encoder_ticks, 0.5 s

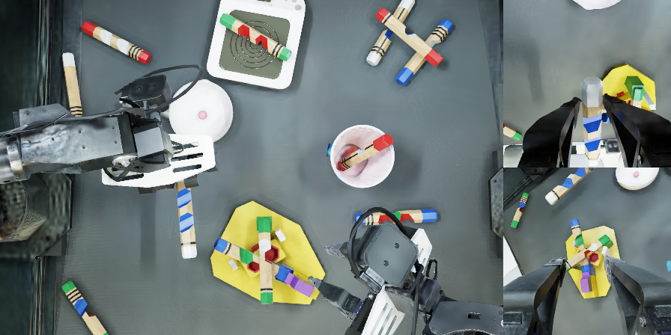R joints 24 -15 25 -42 48 88, -76 -63 256, 21 72 -66, 78 -53 -33, 38. L joints 13 -5 23 -9 69 -83, 35 141 154, -13 -9 -99, 15 -99 7, 21. Camera 7 -5 863, 7 6 -100, 0 -100 -6
2326,1875,2332,1571,2589,3054,38,2202,1991,2309,1950,2831,1101,21

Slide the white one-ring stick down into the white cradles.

2302,2060,2075,1628,2757,3186,38,2212,2015,2193,1925,2886,978,0
